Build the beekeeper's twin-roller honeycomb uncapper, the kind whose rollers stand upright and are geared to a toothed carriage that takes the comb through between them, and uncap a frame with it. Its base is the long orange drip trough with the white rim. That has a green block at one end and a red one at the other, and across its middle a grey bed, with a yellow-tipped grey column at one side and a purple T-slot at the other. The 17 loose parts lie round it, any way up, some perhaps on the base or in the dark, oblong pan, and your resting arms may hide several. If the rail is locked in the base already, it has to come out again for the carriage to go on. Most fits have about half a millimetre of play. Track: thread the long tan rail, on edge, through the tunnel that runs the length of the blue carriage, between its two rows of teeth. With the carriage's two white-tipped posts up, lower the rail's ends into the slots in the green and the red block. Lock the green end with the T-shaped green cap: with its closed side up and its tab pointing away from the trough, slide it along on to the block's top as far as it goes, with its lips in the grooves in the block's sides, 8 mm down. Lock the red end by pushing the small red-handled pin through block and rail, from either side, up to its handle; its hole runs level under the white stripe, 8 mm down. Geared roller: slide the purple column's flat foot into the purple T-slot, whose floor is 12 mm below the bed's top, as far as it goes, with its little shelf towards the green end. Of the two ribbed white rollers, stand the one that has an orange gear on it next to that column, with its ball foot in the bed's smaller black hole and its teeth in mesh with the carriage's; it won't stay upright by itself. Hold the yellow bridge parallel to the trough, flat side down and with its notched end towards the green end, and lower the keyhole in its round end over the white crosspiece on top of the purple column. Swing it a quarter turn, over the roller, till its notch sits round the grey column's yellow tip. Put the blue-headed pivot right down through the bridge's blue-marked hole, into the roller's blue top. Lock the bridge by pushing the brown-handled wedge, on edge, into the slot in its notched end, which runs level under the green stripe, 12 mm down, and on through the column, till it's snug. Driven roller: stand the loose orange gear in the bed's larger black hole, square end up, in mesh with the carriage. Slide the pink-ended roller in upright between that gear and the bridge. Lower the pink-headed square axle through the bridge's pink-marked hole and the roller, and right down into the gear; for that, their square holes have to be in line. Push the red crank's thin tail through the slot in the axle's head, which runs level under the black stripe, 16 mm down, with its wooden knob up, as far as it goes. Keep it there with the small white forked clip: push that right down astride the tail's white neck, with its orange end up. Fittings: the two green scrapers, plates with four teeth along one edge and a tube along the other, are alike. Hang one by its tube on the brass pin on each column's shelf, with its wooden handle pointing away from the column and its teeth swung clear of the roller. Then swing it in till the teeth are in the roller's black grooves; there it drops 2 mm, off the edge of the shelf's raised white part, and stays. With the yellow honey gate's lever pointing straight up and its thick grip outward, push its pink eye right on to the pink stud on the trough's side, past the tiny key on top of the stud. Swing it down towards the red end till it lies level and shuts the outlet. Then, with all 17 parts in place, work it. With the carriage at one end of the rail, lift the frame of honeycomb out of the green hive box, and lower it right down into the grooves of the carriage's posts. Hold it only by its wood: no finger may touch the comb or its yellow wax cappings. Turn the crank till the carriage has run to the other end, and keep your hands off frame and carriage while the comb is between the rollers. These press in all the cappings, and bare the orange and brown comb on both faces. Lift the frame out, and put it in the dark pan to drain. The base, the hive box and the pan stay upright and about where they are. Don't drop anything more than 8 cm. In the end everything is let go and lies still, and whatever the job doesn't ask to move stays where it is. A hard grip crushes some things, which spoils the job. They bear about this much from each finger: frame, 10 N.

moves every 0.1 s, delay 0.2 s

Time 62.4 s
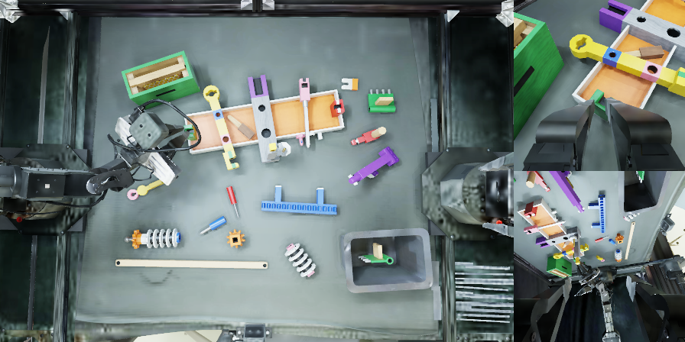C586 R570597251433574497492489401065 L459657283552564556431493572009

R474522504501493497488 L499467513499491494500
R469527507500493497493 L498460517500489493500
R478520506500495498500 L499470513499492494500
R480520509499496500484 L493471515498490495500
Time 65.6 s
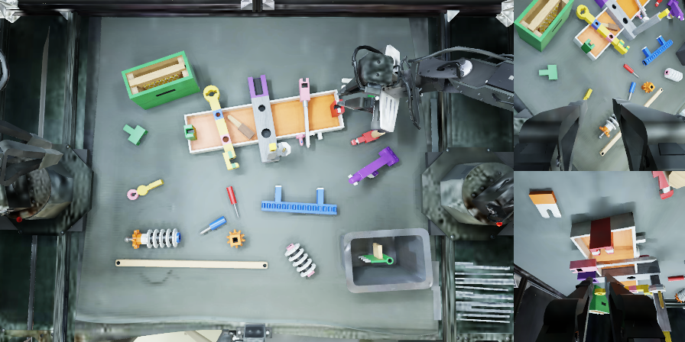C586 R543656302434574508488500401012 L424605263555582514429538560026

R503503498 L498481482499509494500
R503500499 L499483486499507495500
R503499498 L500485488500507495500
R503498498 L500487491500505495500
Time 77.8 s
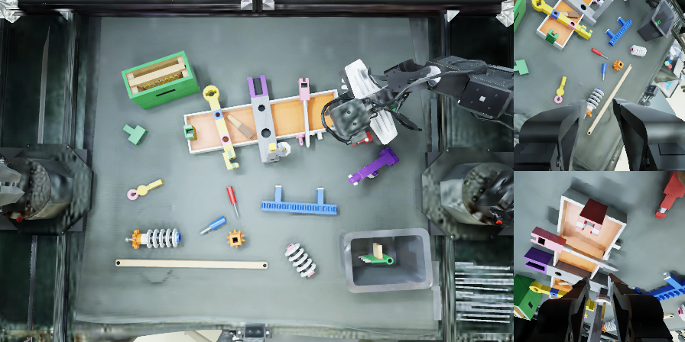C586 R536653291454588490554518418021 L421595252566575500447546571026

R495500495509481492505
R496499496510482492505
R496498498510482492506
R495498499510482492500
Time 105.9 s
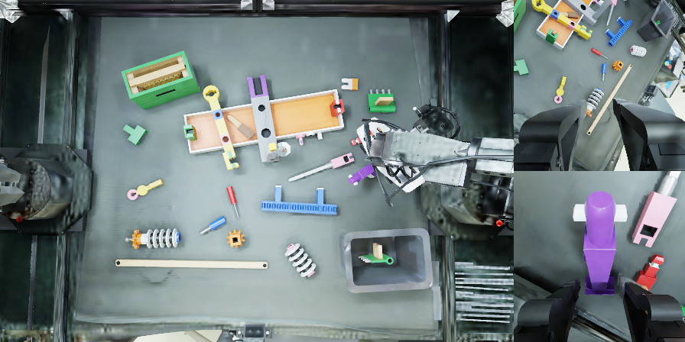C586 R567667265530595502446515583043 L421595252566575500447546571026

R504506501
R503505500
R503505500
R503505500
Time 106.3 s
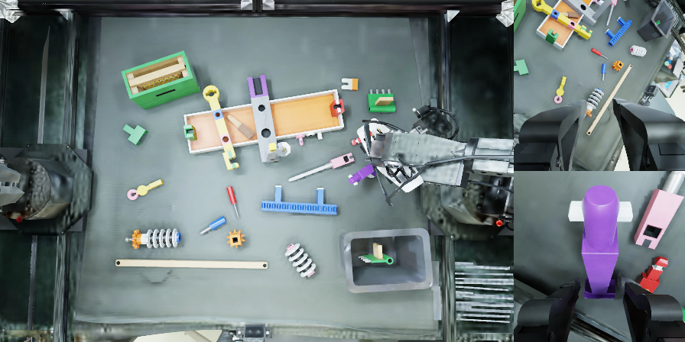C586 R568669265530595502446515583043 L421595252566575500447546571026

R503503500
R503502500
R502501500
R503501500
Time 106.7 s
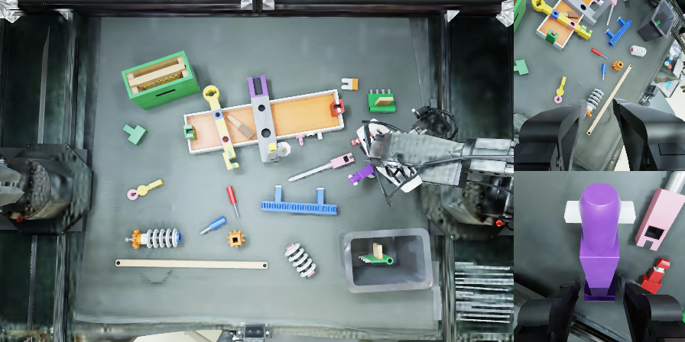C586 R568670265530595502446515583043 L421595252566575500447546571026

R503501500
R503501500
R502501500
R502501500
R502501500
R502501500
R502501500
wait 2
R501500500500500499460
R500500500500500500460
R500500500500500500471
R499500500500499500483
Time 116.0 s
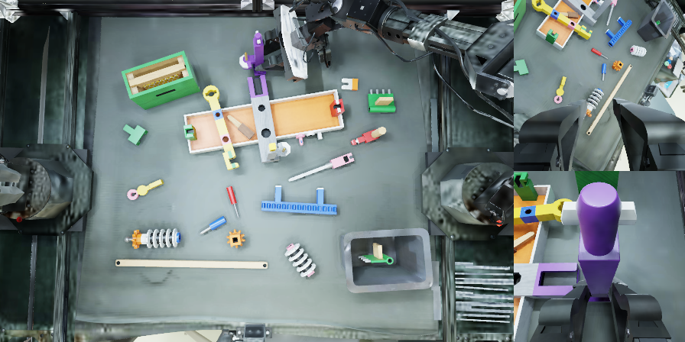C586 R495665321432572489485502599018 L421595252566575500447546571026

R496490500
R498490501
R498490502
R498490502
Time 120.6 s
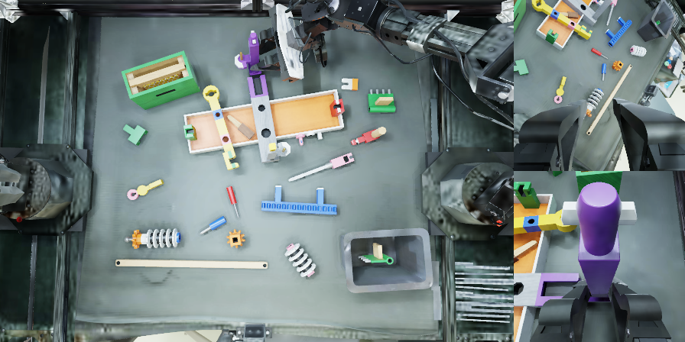C586 R493663320431571489485500599018 L421595252566575500447546571026

R499497501
R500498500
hold
R499498501
R499498500
hold
R500499498
R500499495499499500490
R500499495
R501500497
R501500498
hold
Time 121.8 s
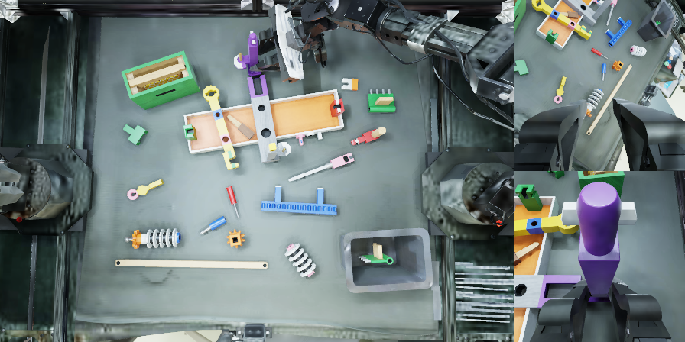C586 R493662319431571488484500599018 L421595252566575500447546571026

hold
R502502499
R502504499
R502504499
R503504499
R503504499
R503504499
R503504499
R503504499
R502503500
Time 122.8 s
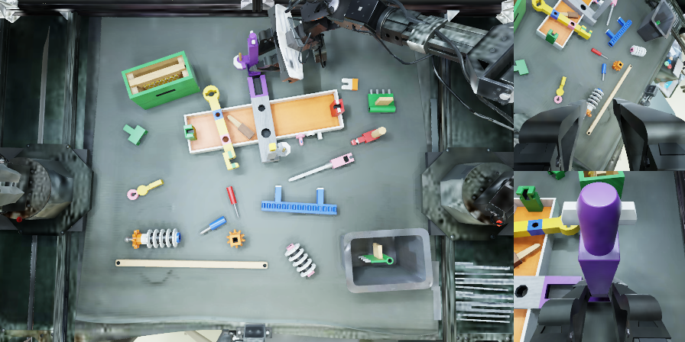C586 R493662319431571488484501599018 L421595252566575500447546571026

R502503500
R502503500
R502503500
R501502500
R502502500
R501502500
R501502501
R501502500
R501502501
R501502501
R501502501
R501502501
R501502501
R501502500
R501502500
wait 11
R500500498
R501501497
R501500496500501500490
R501499495
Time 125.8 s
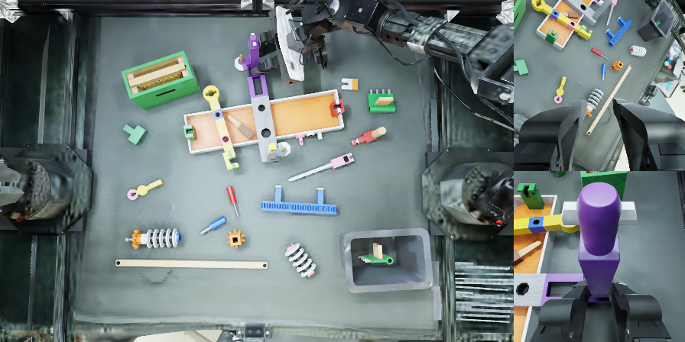C586 R493663319431571488484501599018 L421595252566575500447546571026

R500498495
R499498496
R498497496
R498498495
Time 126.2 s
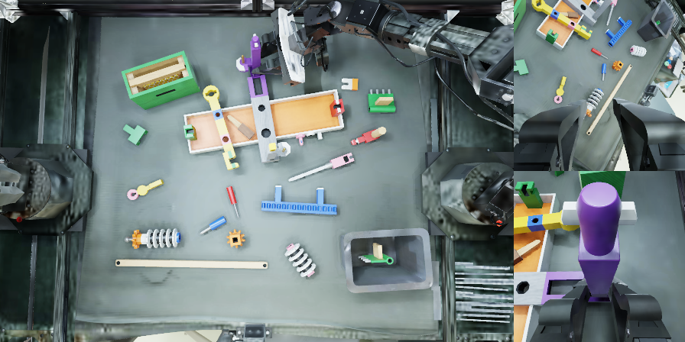C586 R494663319431571489486501599018 L421595252566575500447546571026

R498498496
R498498495
R498498495
R498498495
R498498495
R498498495
R498497496
R498498496
R499499497
R499499497
R499499497
R499498498
R499499497
R499498498
R499499497
R499499497
R499498498
R499498498
R499499497
R499499497
R498499497
R498499497
R498499497
R498499497
R498499497
R498499497
R498499497
R498499498
R498500498
hold
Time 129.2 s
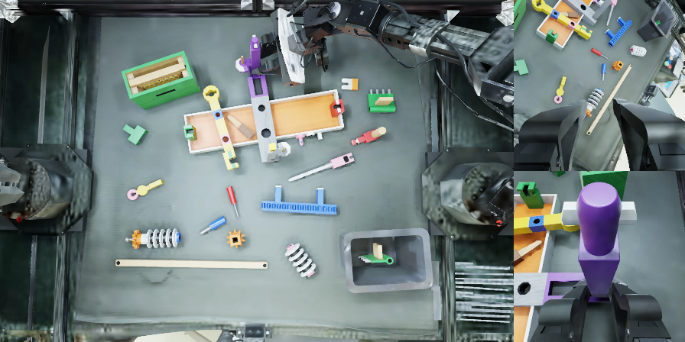C586 R493663317431571489485500599018 L421595252566575500447546571026

hold
R500501499
R500501497
R501501495
R501501494
R501501492
R502501492
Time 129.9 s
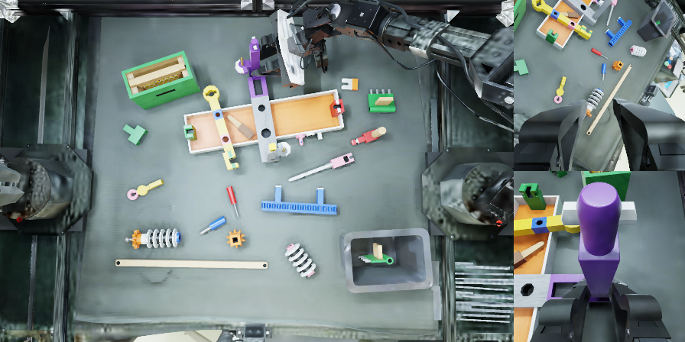C586 R494663316431571489485501599018 L421595252566575500447546571026

R500500500
R500500500
hold
hold
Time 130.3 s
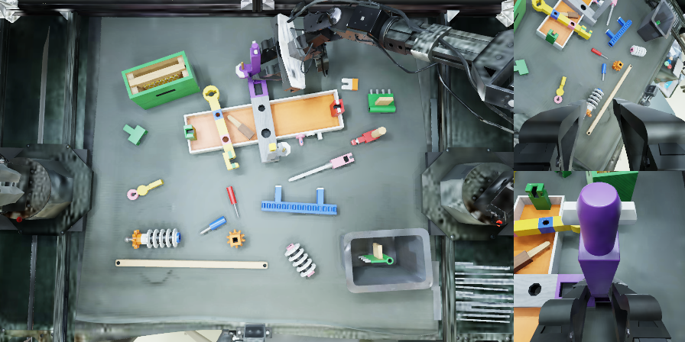C586 R494663315431571488484501599018 L421595252566575500447546571026

hold
R501500500
R501499498
R501499498
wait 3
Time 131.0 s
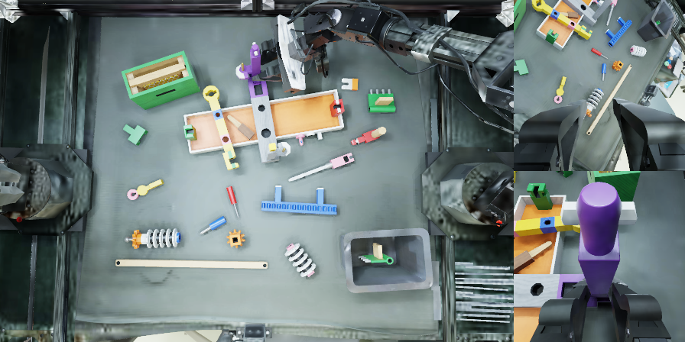C586 R494663314431571488485501599018 L421595252566575500447546571026

R501500498
R501499496
R501499496
R502500496
R501499496
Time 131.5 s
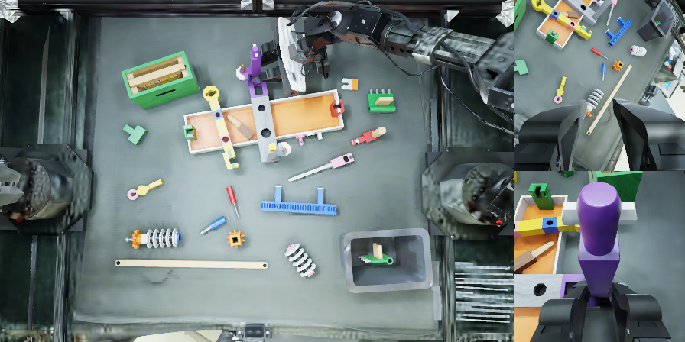C586 R494663313431571489485501599018 L421595252566575500447546571026

R501500495
R501499495
R502500495
R501500495
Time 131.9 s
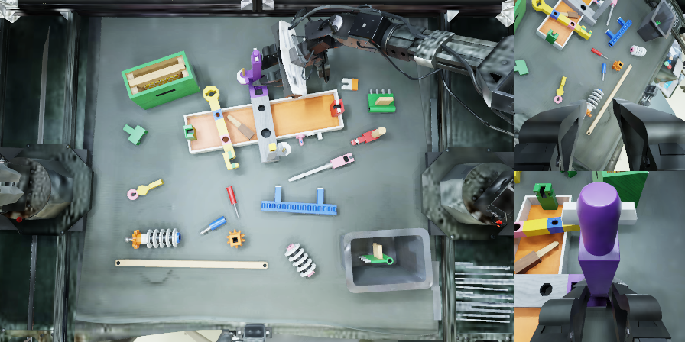C586 R494663311431571489485501599018 L421595252566575500447546571026

R501500495
R501500496
R501500496
R501500497
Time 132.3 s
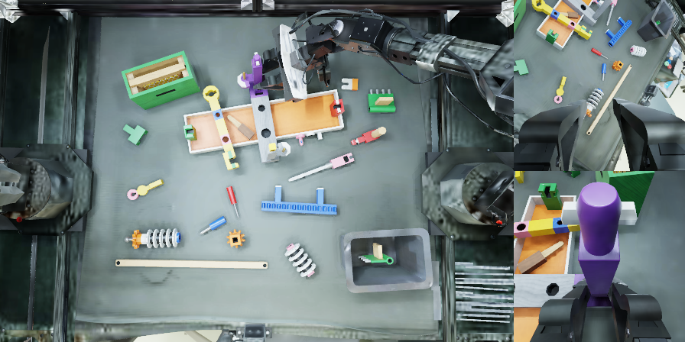C586 R495663309431571489485501599018 L421595252566575500447546571026

R501500496
R501500498
hold
hold
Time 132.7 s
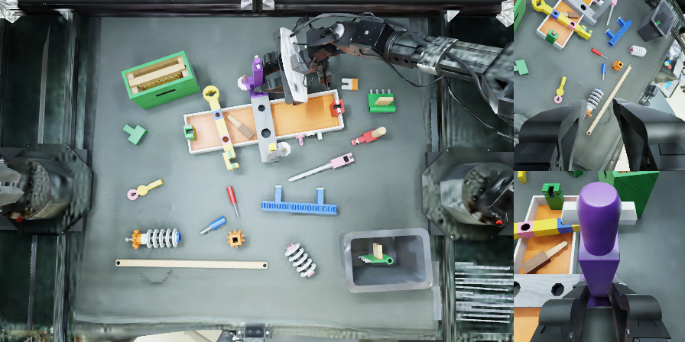C586 R495663308431571489485501599018 L421595252566575500447546571026

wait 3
R501500498
R501500498
R501500498
R501500498
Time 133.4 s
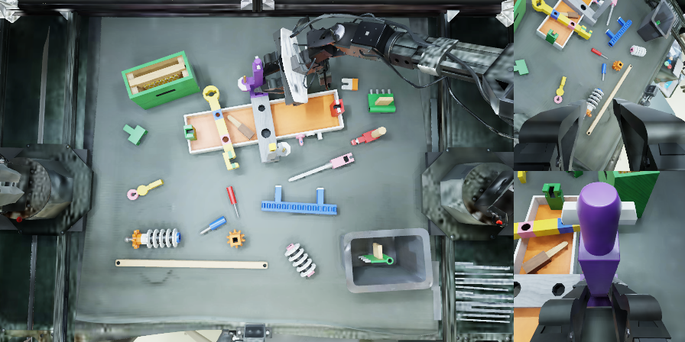C586 R495663308431571489485500599018 L421595252566575500447546571026

R501501498
R500500498
R500500498
R500500498
R500500498
R500500498
R500500499
R500500500500500500490
R500500500501500500515
R500500500500500500515
R501500501500500500512
R502502504
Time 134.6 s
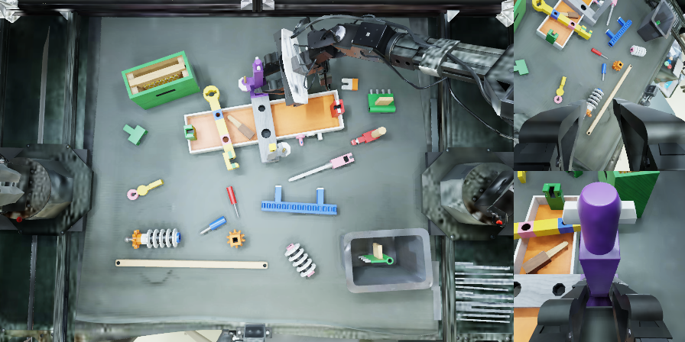C586 R495662306430571489485500599030 L421595252566575500447546571026

R503502506
R503502506
R503502506
R513492509 L506500506497496503500
R513492508 L508500509496495503500
R520484509 L515498519493489505500
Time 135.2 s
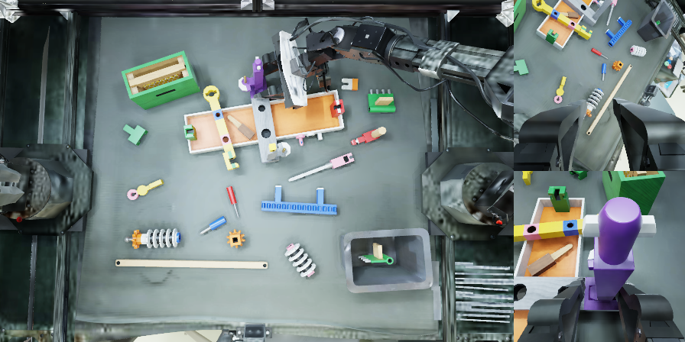C586 R495661306430571489484500599032 L421596251565576498448546572026

R517489508 L512497512494493504500
R519481504500501500500 L514498512493493505500
R521475501500500500500 L516499513493493506500
R523469498501499500500 L519500518493491507500
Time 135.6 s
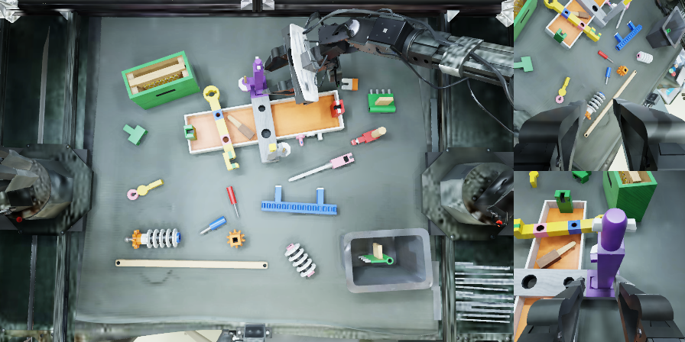C586 R500655306430571489483499599032 L425596257560580500437547562026

R519469490501497499500 L519501519493490506505
R516470486502496499500 L520502519493489506505
R513471483502495499500 L520502519493489506500
R509482489501497499500 L514500514496493504500
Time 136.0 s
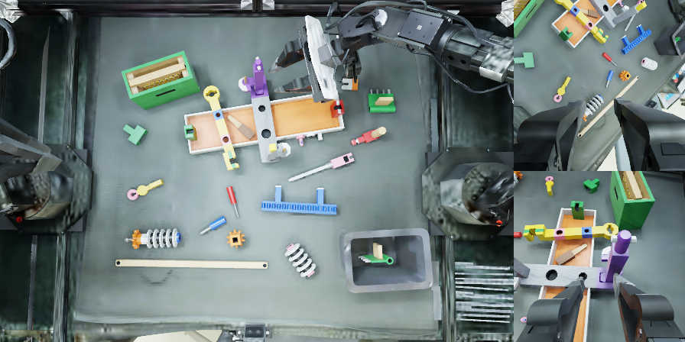C586 R507643302430570487479497598032 L432597263552585499427546550030

R507483486502496499500 L514501515497492504500
R508481481502495499500 L517503517496490505500
R510476477503494499500 L520505520495489506500
R507485485502496499500 L514502514497493503500
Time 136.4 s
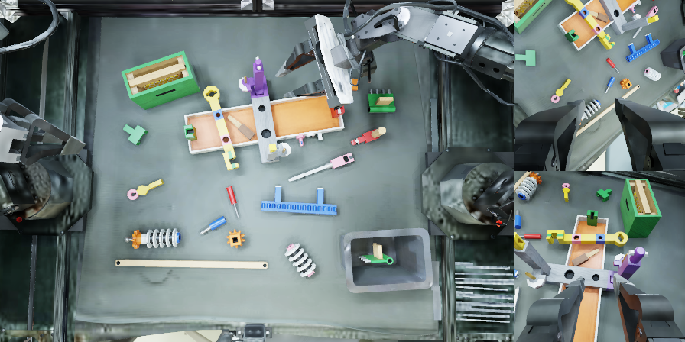C586 R510634295431571485473494596032 L438599268546589499419542540030

R508487485502497499500 L514503515497492503508
R510484482502496499500 L517506518497490505508
R512479476503495498500 L521509521496489506500
R508487485502497498500 L514504514498492503500
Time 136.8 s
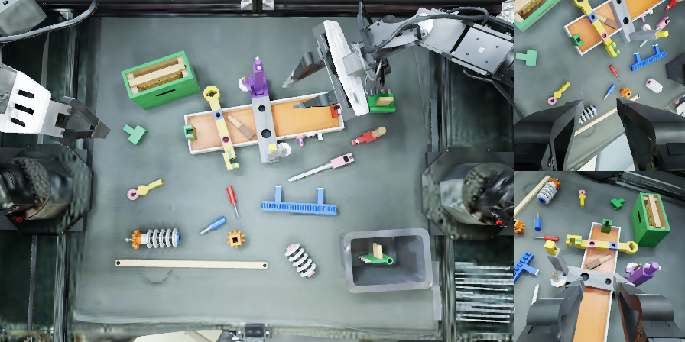C586 R513626288431571483467490594032 L445603274539592498412538529037

R510488484503497498500 L514506515498492503500
R513487482503496498500 L518509517498490504500
R515482476504495498500 L521512520497488506500
R510491485503497498500 L514506514499492504500
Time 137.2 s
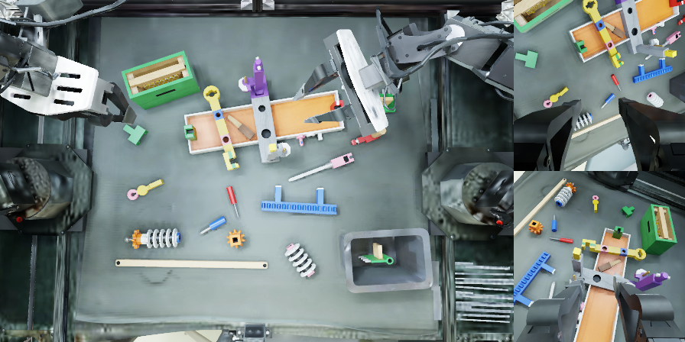C586 R517618279433572482461486591032 L451607279532595498407532518037

R512491486503497498500 L514509513499492504508
R516490483504497497500 L518513516499490504508
R519486478505496497500 L522518518498489506500
R512492486503497498500 L515510512499493503500
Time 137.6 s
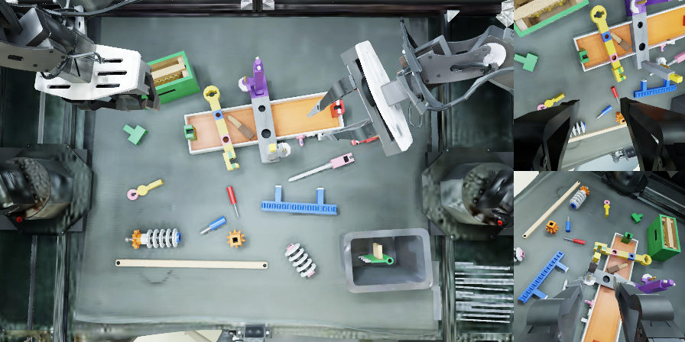C586 R523612271434573482456482588032 L457614285524597498403524506044

R513493487503498498500 L514512511500493503500
R518492485504498497500 L517516513500491504500
R522488480505497498500 L521522515500490506500
R514495488503498498500 L515512511500493504500
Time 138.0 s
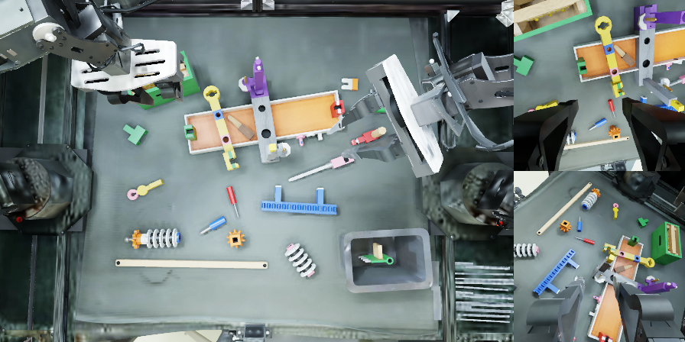C586 R530606263435574483452477584032 L463622290517599498402517495045

R516496490504499498500 L514513509500494503500
R520495488505499497500 L515518511501492504500
R525491484506498498500 L517525513501490505500
R516497491504499497500 L512514508501494502500
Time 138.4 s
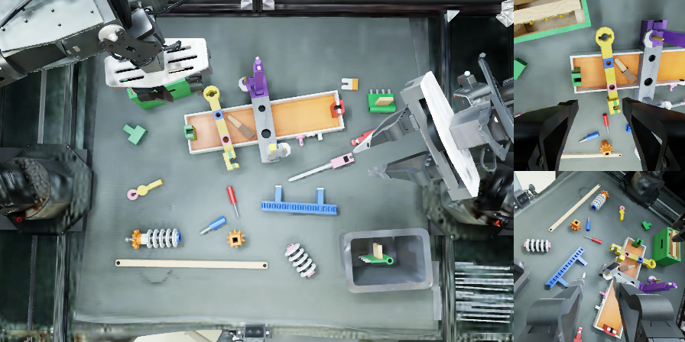C586 R538601256435575486449471581032 L469631294509600498402509485045

R518498493504500498500 L511514508501495502500
R523496492505500498500 L512518508502493503500
R528494489506500499500 L514524509502492504500
R517498495504500498500 L510514506502495502500
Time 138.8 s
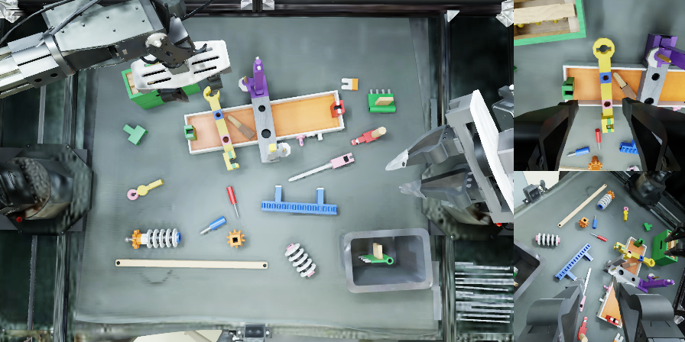C586 R547596251435575489447465577032 L473641298502600498403502476045

R518499497504501499500 L507508504501497500500
R523499498505502499500 L506505503
R526498496505501499500 L505506502501498498500
R518500498504501498500 L503503502
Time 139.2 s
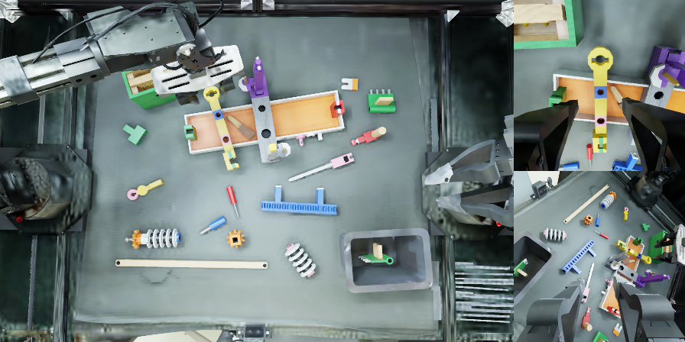C586 R558593247432573494449459575032 L475649299498600498404498472045

R513502501504502499500 L500501500
R511503502503502499500 L499499500
R509503502503502499500 L499498500
R506503504503502498500 L498498500
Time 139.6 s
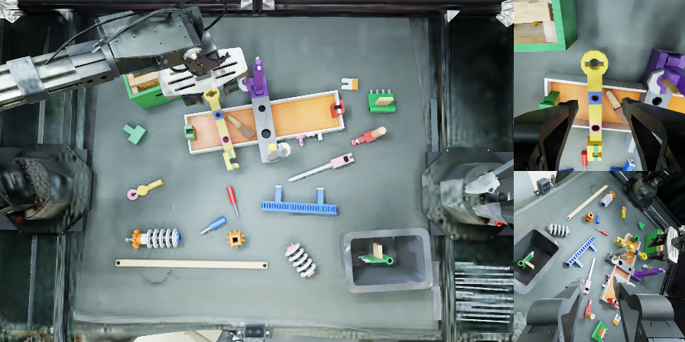C586 R567591244430571497450454573032 L477652300500600499404499471045

R502503502503500497500 L498497500
R498504504502502497500 L498495499
R494504503502502497500 L498496499501499500500
R492504502502501497500 L497498499500499501500
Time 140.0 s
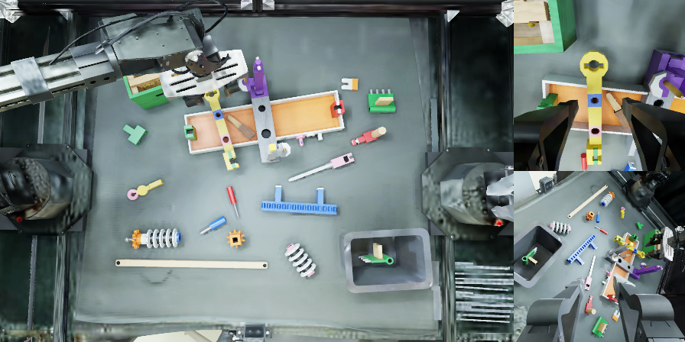C586 R571591245429570498451453573032 L477654300500600499404499471045

R492505502502501496500 L497499498
R492505503501502496500 L498499499500499501500
R492505502501502496500 L498500499
R491505503501502496500 L498497499
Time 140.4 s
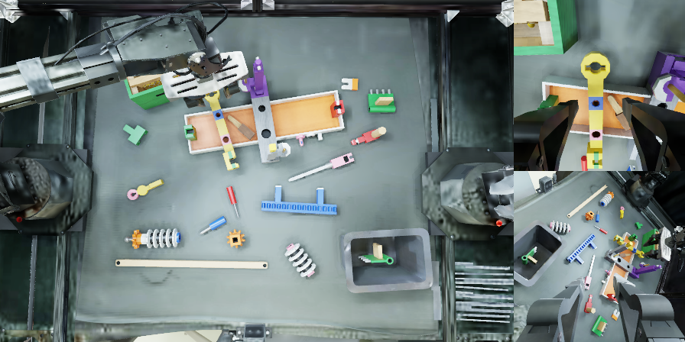C586 R571591244429570497451453573032 L476656300498600498404497471045

R491505502502502496500 L499494499
R491504503502502497500 L499493499
R491504501502501497500 L499492499
R491505501501501497500 L499492499
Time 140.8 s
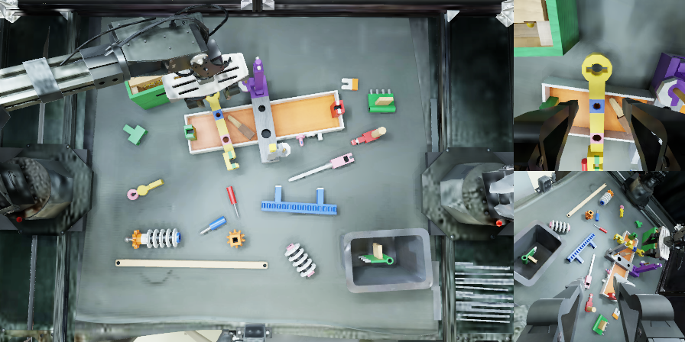C586 R571591245429570498451453573032 L476657300497600498405496470045

R491505502501501496500 L499492499
R491505502502502496500 L499492499
R490504503501503497500 L499492499
R490504500501501496500 L499492499
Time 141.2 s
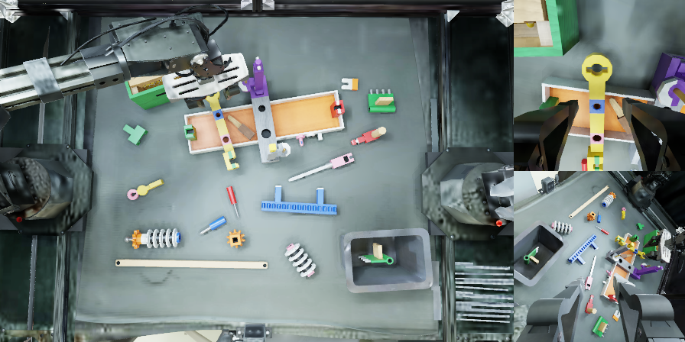C586 R571591245429570499452452574032 L476657300497600498405496470045

R490505501502501496500 L499492499
R491505502502502496500 L500492499
R491504501502501496500 L499492499
R491504501502501497500 L500492499
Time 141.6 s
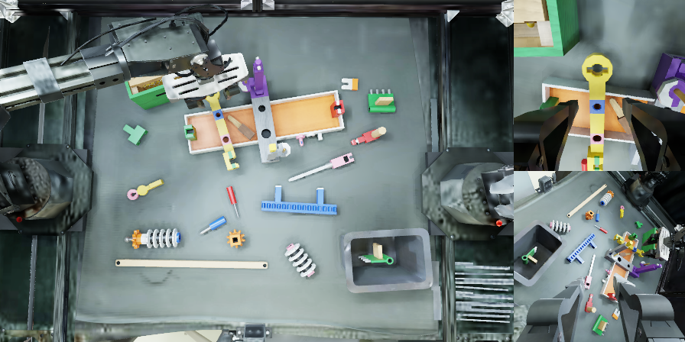C586 R571591245429570498452453574032 L476657300496600498405496470045

R490504502501502497500 L500492499
R490504501501501496500 L500492499
R490504502502502496500 L500492500
R490504503502502497500 L500492500
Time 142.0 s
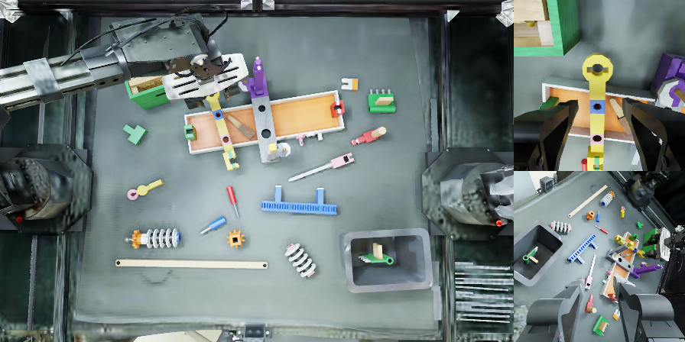C586 R572591244429570497451453573032 L476657300496600498405496470045

R490504501501501497500 L500492500
R490504501501501496500 L500492500
R490504502501502496500 L500492500
R490504503501502497500 L499494500
